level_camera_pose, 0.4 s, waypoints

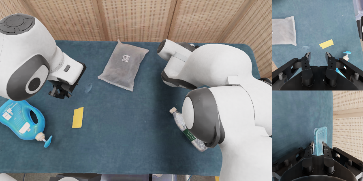R 391 798 416, 84 52 -15, 51 -85 -10, 25. L -236 600 254, 0 100 0, -38 0 -93, 45. Camera 834, 1 93 38, 100 -1 0
R598699354584552485551415490025 L441650314500600500462500407045

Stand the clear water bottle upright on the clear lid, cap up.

R591682344580555477548418470068
